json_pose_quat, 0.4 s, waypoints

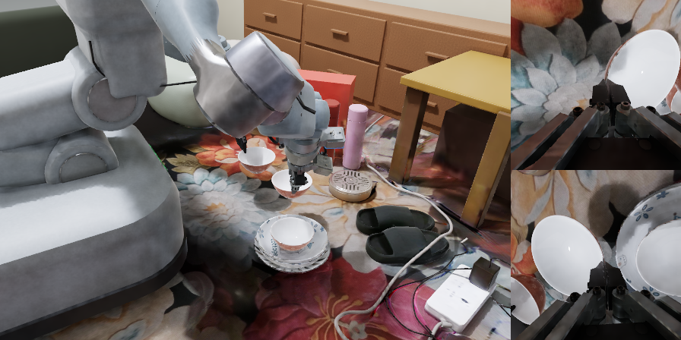R 329 -224 137, 18 35 -92, -42 -82 -39, 2. L 312 22 146, 12 -35 -93, 27 -89 37, 2. Camera -196 -949 758, 42 74 -53, 87 -49 0
{"right": {"position": [0.329, -0.224, 0.137], "rotation": [0.194, -0.953, 0.230, -0.046], "gripper": 0.002}, "left": {"position": [0.312, 0.022, 0.146], "rotation": [0.187, 0.971, 0.146, 0.034], "gripper": 0.002}}

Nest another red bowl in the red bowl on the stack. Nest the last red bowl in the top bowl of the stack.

{"right": {"position": [0.264, -0.334, 0.126], "rotation": [0.196, -0.955, 0.219, -0.045], "gripper": 0.000}, "left": {"position": [0.299, -0.069, 0.143], "rotation": [0.187, 0.973, 0.131, 0.033], "gripper": 0.000}}
